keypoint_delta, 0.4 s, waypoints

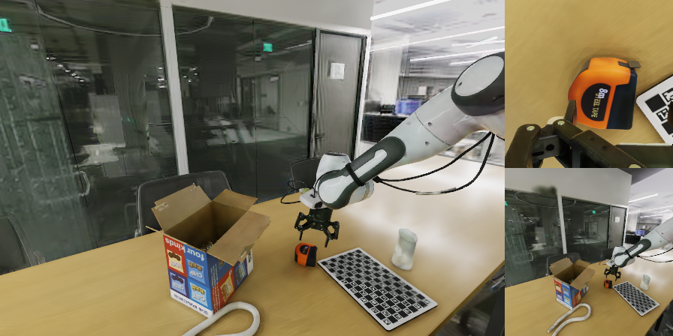R 207 536 776, -16 99 6, 95 17 -27, 88. Camera 608, -1 30 95, 100 3 0

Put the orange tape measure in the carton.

R480534500496494504484502498
